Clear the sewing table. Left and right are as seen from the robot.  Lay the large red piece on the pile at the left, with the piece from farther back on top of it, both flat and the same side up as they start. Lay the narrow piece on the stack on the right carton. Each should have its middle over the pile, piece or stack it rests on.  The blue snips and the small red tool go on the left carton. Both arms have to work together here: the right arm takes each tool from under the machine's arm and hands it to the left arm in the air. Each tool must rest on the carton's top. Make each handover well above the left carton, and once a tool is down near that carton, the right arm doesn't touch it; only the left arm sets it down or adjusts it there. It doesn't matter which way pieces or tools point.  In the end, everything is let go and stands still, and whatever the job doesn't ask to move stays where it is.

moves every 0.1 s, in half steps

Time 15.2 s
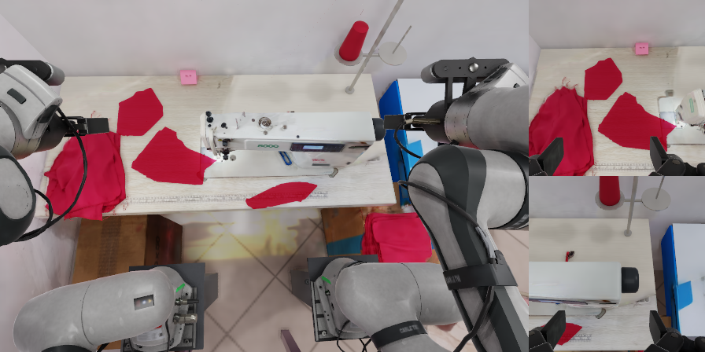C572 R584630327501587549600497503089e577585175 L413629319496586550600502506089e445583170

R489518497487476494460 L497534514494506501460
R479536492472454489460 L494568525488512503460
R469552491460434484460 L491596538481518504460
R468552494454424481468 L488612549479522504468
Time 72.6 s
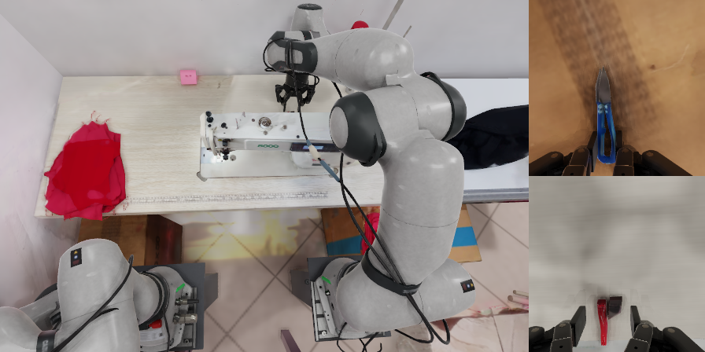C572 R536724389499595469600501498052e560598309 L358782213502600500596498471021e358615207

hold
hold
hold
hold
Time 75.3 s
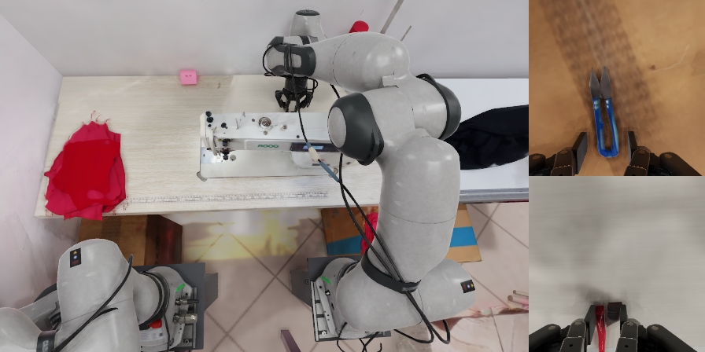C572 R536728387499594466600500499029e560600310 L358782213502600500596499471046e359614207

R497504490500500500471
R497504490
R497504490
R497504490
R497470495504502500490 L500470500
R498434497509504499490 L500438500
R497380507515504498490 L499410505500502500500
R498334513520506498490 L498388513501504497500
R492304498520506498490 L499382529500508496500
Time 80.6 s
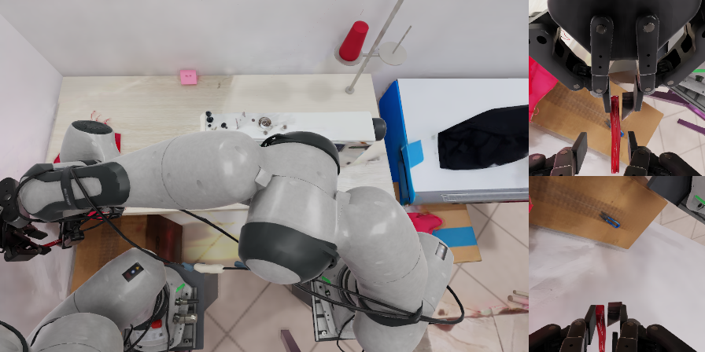C572 R380685264455569443556472422029e515591272 L370683262522596481555472422046e440557216

R490504511
R493504504
R497502499
hold
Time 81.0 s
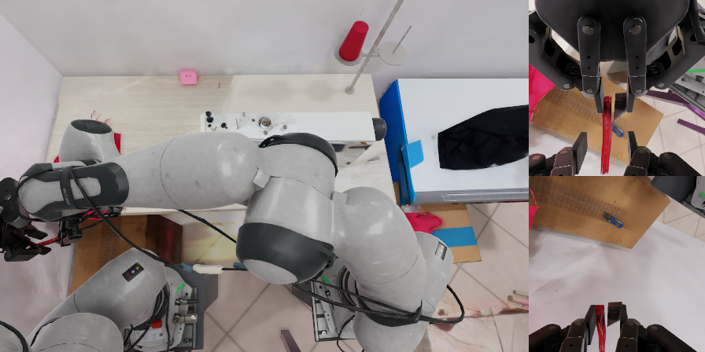C572 R379686265454569444554472421029e514592272 L370683262522596481555472422046e440557216

hold
hold
hold
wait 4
L490502495503500501460
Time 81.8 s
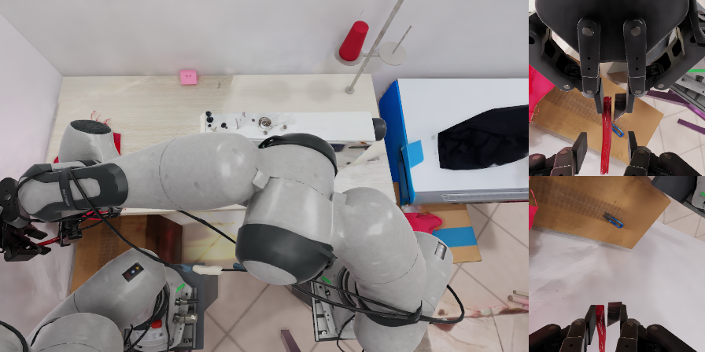C572 R379686265454569444554472421029e514592271 L370683262522596481555472422045e440557216

L481502488503500501460
L483502487502500499460
L487502489500502500467
L491502494500502500476
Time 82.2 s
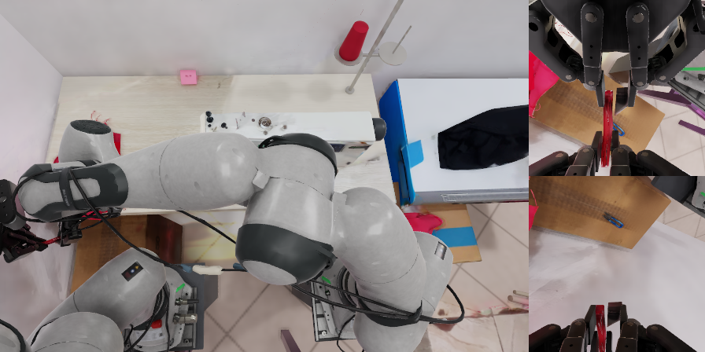C572 R379686265454569444554472421029e514592271 L368683261522596482557473422012e440557216

L494502494500504500486
L494502494500504500491
L494502494500504500491
L494502494500502500491
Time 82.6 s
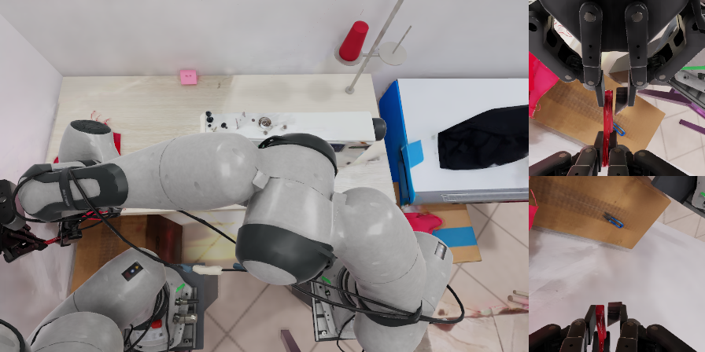C572 R379686265454569444554472421029e514592271 L368684261522596482556473422009e440557216

L494502494
L495502496
R502498499500498500523 L495502496
R502500499500498500523 L495502496
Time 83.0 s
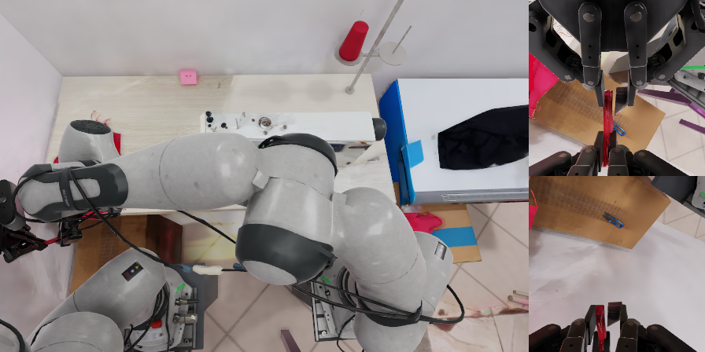C572 R379686265454569444554472421033e514592271 L368684261522596482556473421009e440557216

R502500499500498500523 L495502496
R502500499500498500516 L495500496
R502498499500498500506 L498500497
hold
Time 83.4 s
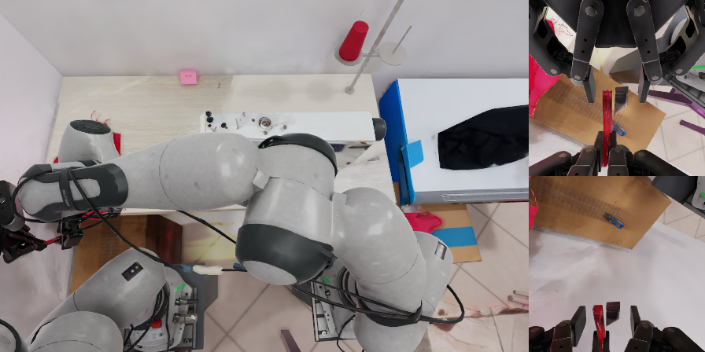C572 R379686265455570444554472421052e514592271 L368684261522596483556473422009e440557216

hold
hold
hold
hold
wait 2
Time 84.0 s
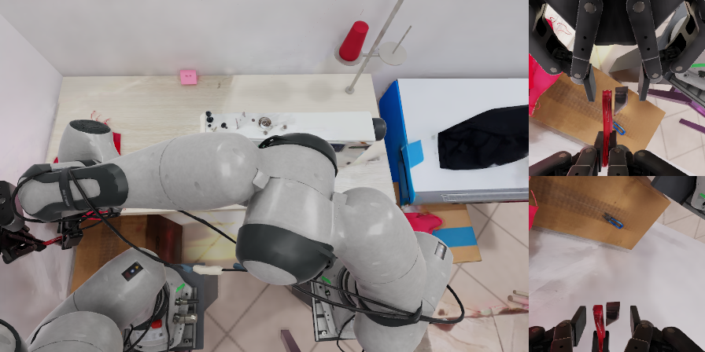C572 R379686265455570444555472421051e514591272 L368684260522596482556473421009e439557216

R539486526
R575474555
R610462578 L496550493503496501491
R634454587 L491602485505494501491
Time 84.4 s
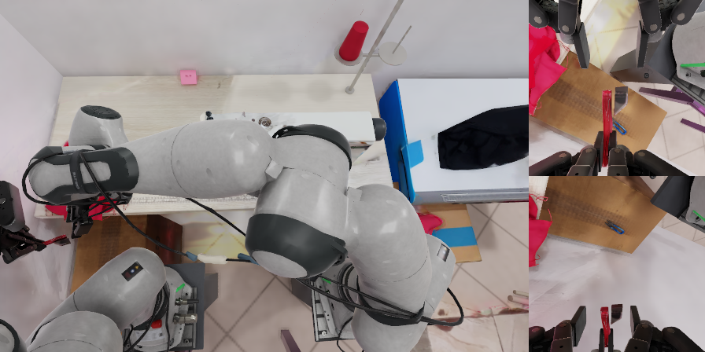C572 R387683274456570444555472421051e519587274 L367686261521596483556474421009e438556218

R644450583 L490648476505490501491
R645450574 L492676467506488499491
R605466539 L494684466506488499491
R563482508 L493686469506486499491
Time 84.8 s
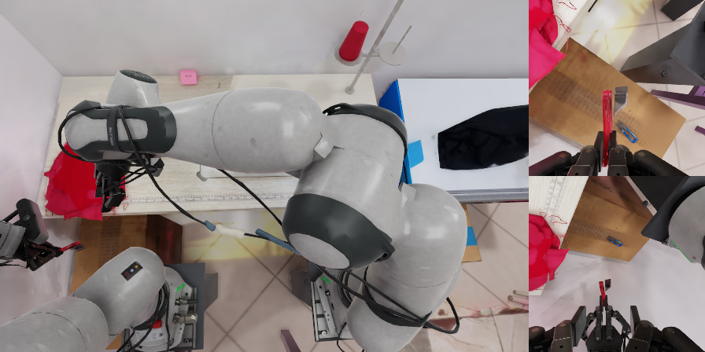C572 R405676288456570444555472421051e530578276 L365709257519598490560480423009e424556229

R527494486 L496686470504484500491
R507502477 L496688467502486499491
R501502478 L503690463499488498491
R498502485 L509690464497490499491
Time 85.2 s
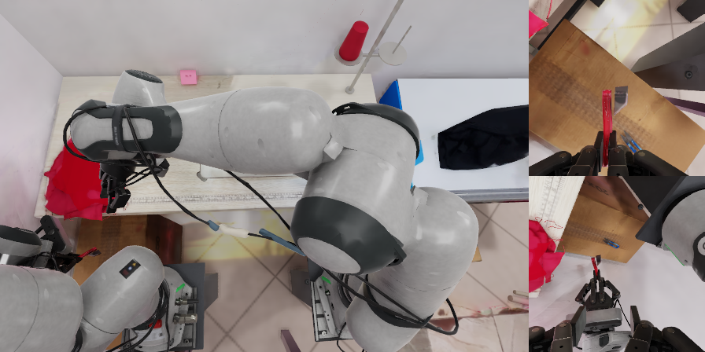C572 R408676286457570443555471422051e532576274 L365733253519598494565483426009e400565248

R498500492 L515692467498490497491
L525690471498488497491
R496500505 L524680478501490497491
R496500505 L524670485501490497491
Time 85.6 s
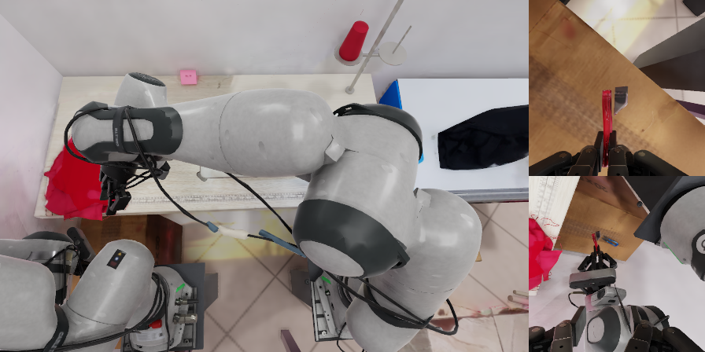C572 R408676285455569443555471422051e532576274 L368758248520598494566482428009e375585254

R498502504 L517642494502492499491
L510614501500492500491
L504582507501494502491
L500558507
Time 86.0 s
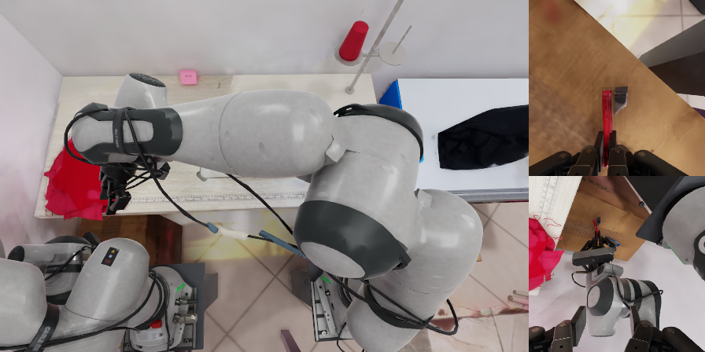C572 R407676286455569444555472421051e533575274 L370775247521598494567481429009e362602252

L498532508
L498516504
L499506503
hold
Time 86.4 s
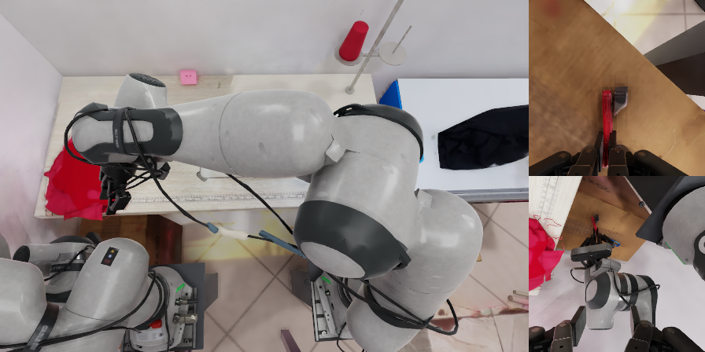C572 R407676286455569444555472421051e533575274 L370778247520598494568482429009e361606252

hold
hold
L504498500
L503498498
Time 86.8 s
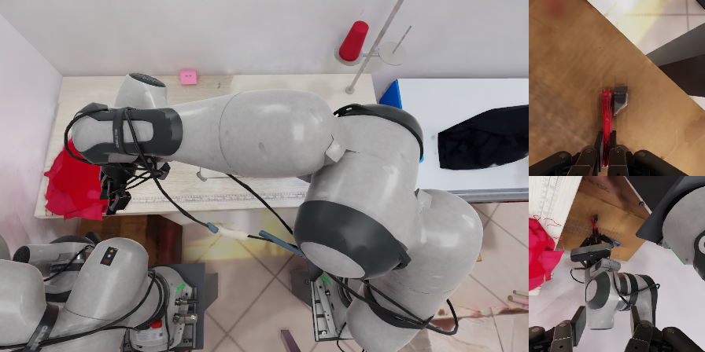C572 R407676286455569444555472421051e533575274 L369778248520598495568483429009e360607251

L503498498
L503498498
L504498500
L503498501
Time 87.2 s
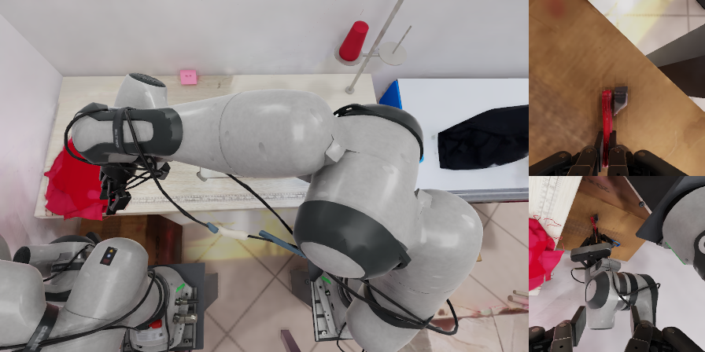C572 R407676286455569444555472421051e533575274 L370778248520598495569482430009e360607251

L502498499
hold
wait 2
L500498500499500498540
L500498500499500498540
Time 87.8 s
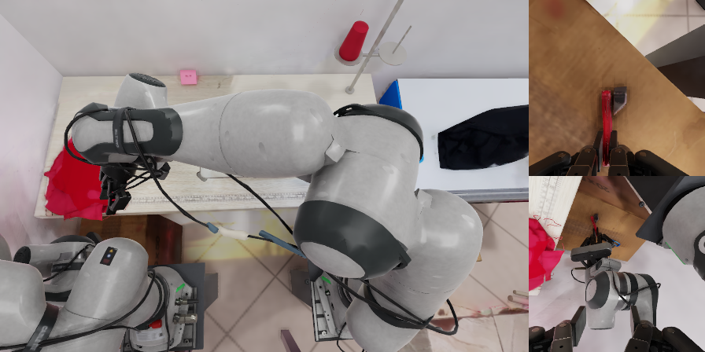C572 R407676286455569444555472421051e533575274 L370778248520598495569482430016e360607251

L500498500499500498539
L500498500499500498530
L500498500499500498521
L500498500499500498512
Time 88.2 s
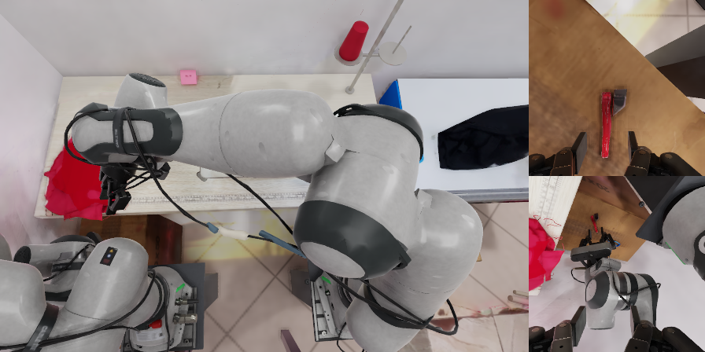C572 R407676286455569444555472421051e533575274 L370778248520598495569482430049e360607251

hold
hold
hold
L497498499
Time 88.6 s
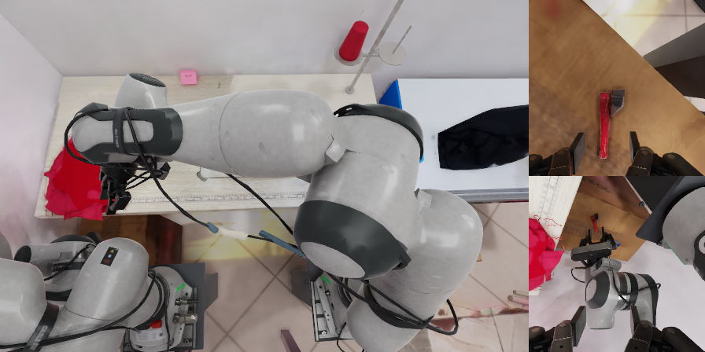C572 R408676286455569444555472421051e533575274 L370778247521598494569482430050e360607252

L496498500
L497498502
hold
hold
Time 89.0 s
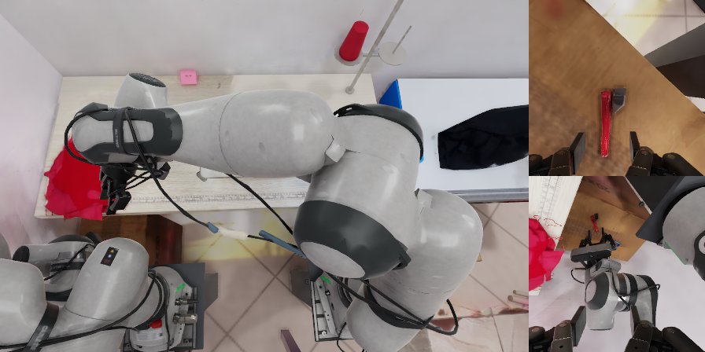C572 R408676286455569444555472421051e533575274 L370778248521598495569482430050e361605252

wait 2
L501470497
L501440495
L503412489
L506392487
L508380486
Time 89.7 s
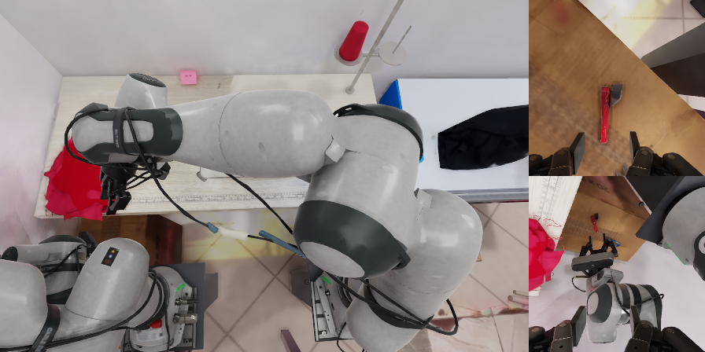C572 R408676286455569444555472421051e532575274 L369769247521598495569482430050e366597252

L511378487
L512408488
L514440492
L514468492
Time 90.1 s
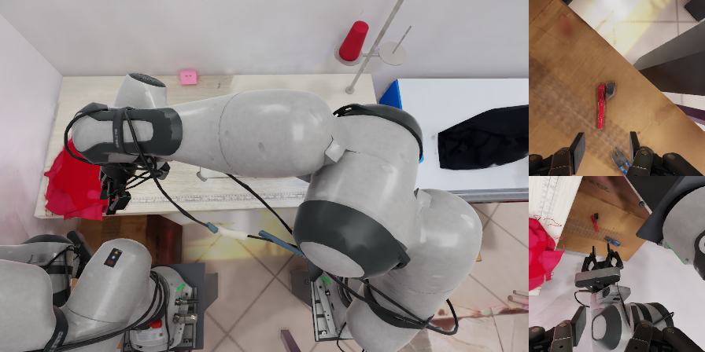C572 R407676286455569444555472421051e532575274 L369756246521598495569482430050e375584252

L512488493
L509496492
L508498493
L504498495
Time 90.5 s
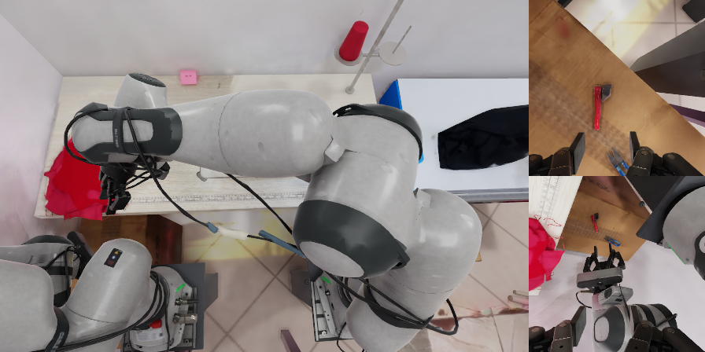C572 R407676286455569444555472421051e532575274 L370755245521598495569481430050e376583251

L501498497
hold
hold
hold
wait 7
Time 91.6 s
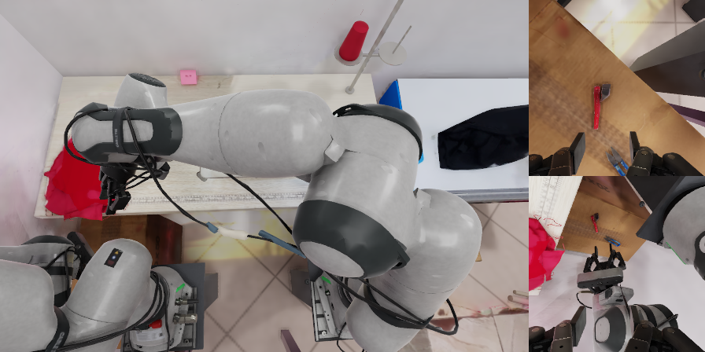C572 R407676286455569444555472421051e532575274 L370755245521598495569482430050e376582251

hold
hold
hold
hold
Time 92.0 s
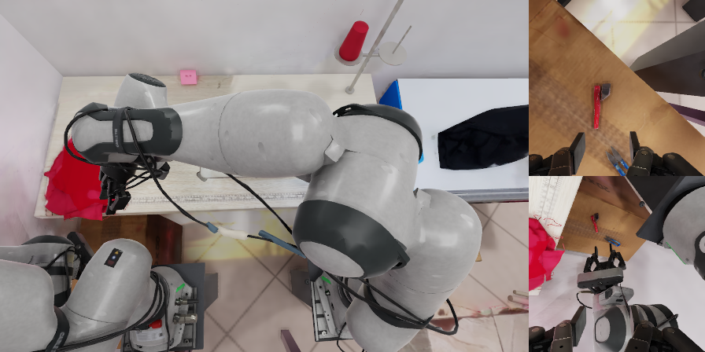C572 R407676286455569444555472421051e532575274 L370755245521598495569482430050e376582251

done
